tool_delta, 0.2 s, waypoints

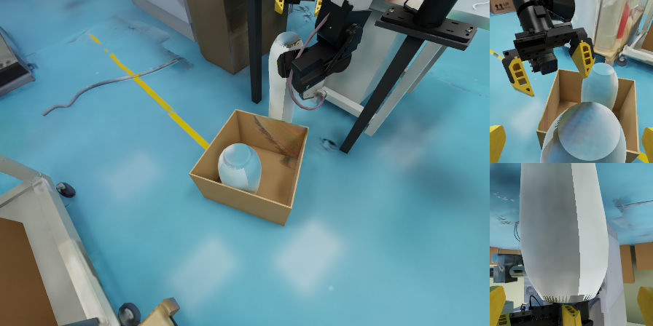R 134 384 558, -26 56 78, -96 -5 -28, 94. L 141 311 703, -20 26 -94, -98 -5 20, 94. Camera 870, -6 87 50, 100 7 0

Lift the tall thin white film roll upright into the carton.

R506500518501495501501 L464505504499490504501
